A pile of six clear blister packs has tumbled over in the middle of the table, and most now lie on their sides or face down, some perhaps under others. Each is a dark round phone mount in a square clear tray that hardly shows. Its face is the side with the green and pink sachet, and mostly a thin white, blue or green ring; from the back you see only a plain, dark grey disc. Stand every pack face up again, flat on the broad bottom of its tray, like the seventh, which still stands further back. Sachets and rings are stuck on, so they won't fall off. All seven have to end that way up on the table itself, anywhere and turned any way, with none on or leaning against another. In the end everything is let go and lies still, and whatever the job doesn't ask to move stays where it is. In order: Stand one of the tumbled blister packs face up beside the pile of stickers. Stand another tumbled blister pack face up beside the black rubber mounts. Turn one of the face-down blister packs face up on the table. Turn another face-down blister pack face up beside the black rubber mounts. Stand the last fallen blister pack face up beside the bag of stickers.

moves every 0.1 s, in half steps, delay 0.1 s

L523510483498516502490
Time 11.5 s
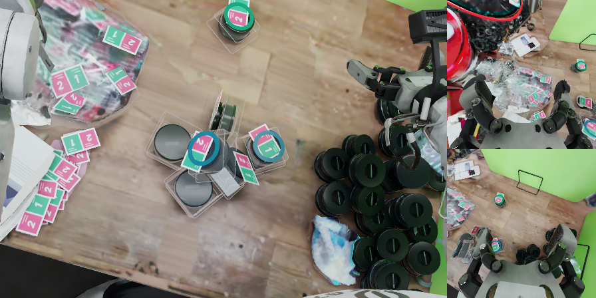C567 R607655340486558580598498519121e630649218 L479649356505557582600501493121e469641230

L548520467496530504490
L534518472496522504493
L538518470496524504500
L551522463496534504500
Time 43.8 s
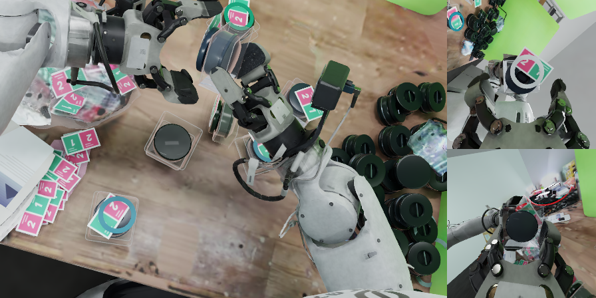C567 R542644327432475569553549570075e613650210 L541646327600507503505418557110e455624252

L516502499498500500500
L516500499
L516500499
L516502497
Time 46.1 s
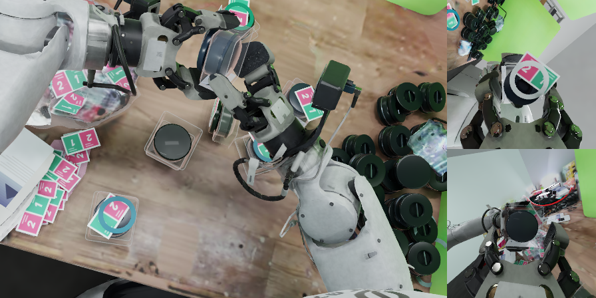C567 R542644327432474569553549570101e613650210 L545646327600508502505419559083e457625252

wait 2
R517506483 L509518489512506507490
R532512468 L516534477523510516490
R545490481 L520538471527512520490
R548460503 L520534473527512520490
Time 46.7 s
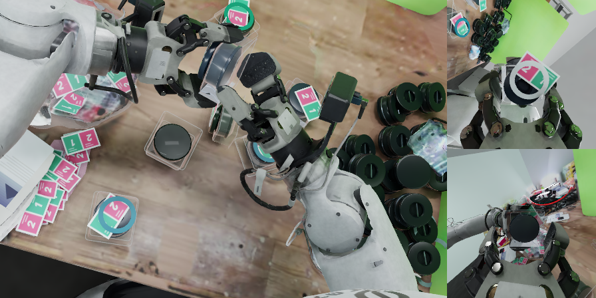C567 R546645324432475569552549570101e616649207 L547652323599516499515413547083e457625252

R537456510 L513522481519508513490
R525456520 L513520481517508511490
R518448531 L513528479519508513490
R518438535 L515528479519508513490
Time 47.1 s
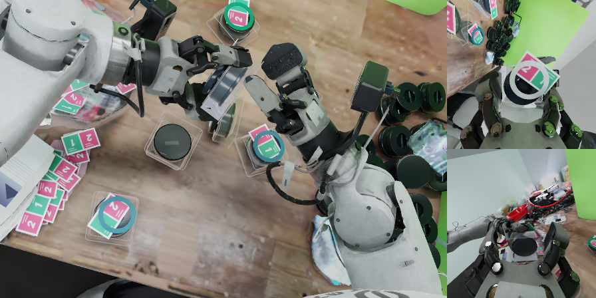C567 R552636327432475569553549569101e618649208 L550657319596526496526409533083e456624252

R518436537 L513526479519510515490
R517436539 L514528477521510515490
R518438537 L513524481521508513490
R511464521 L516530475523510516490
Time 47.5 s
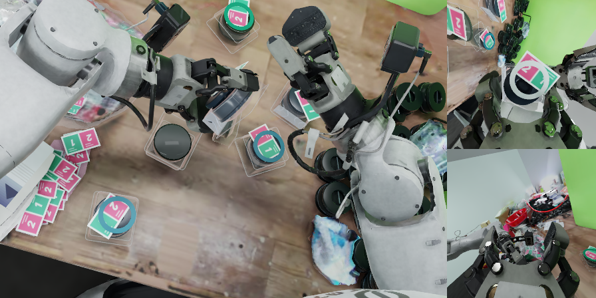C567 R555624334432475569553549570101e619650214 L553662316593537496537409518083e455624252

R506486506 L520538469527512520490
L522540465529514522490
L522538467531514522490
L522538467531514520490
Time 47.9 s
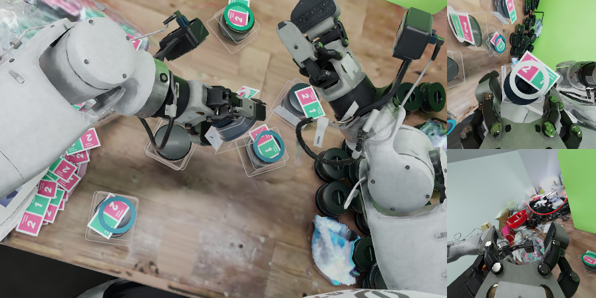C567 R555622335432474569553548570101e619650216 L556671310586551497551414496083e454623251

L522536467529514520490e502508494
L520538467529514520490
L524538466529514520490
L524540464529514520490
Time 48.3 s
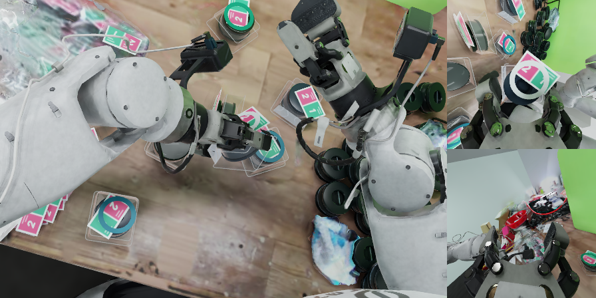C567 R556622335432474569553548570101e619650216 L559679305577564503562427473083e454624251

L524538466529514520490
L524536468531514520490
L524536466531516520490
L524538466529516520490
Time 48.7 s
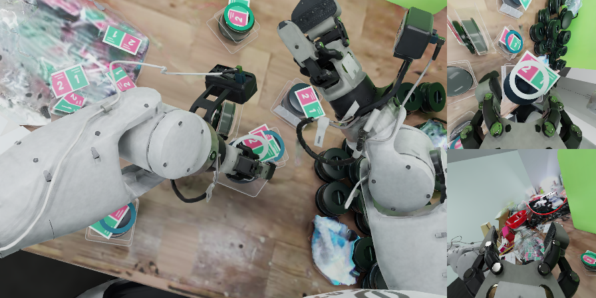C567 R556622335432474569553548570101e619650216 L563687299567574511569445453083e456625251

L524538468529514522490
L524538468529514520490
L524536468529514520490
L520536471527512520490
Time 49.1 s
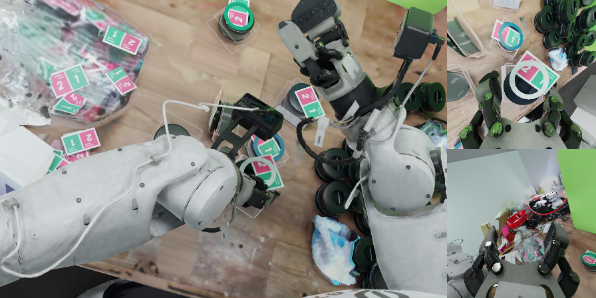C567 R556622335432474569553548570101e619650216 L566694295557579521571465439083e459626252

L520532471523512516490e526516500
L518530475521512513490e524516498
L514532477519510515490
L511534481519510515490
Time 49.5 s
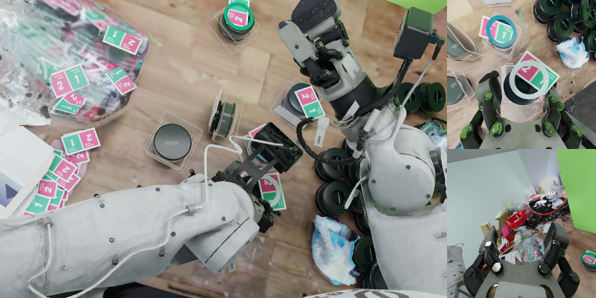C567 R556622335432474569553548570101e619650216 L570701290549581532569487429083e464629253

L509532483517510513490
L507528488515508511490
L504522494508504507490
L502518498
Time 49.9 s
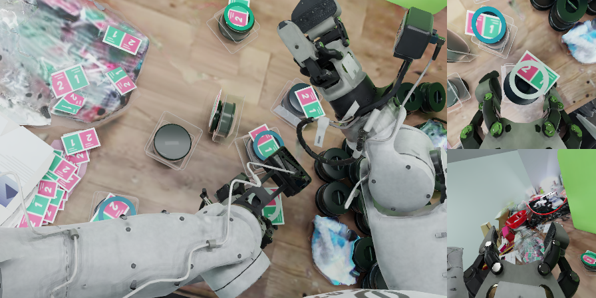C567 R556622335432474569553548570101e619650216 L571706288545581537566499425082e468630253

L500518500
L502518496502502500490
L502516496
L500514498502502502490
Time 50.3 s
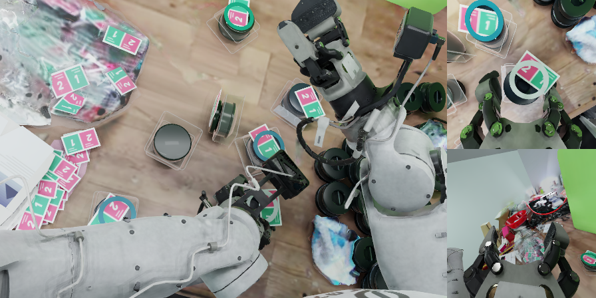C567 R556622335432474569553548570101e619650216 L571709288545581538566499424082e469631253

L500512500
L502508498
L502504498
hold
